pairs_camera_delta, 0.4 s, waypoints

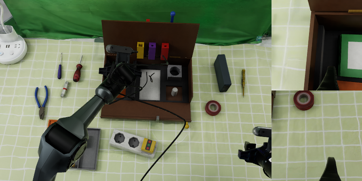R 354 163 863, 3 -17 98, 100 6 -2, 47. L -59 -70 1068, -9 -12 99, 99 8 10, 58. Camera 1027, 0 -42 -91

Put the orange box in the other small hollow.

R: position x=+0 y=+0 z=+2 rotation rx=+0.3 ry=+0.0 rz=-0.2 grip=+1 | L: position x=-15 y=+0 z=-32 rotation rx=-0.1 ry=-0.1 rz=+0.1 grip=+10
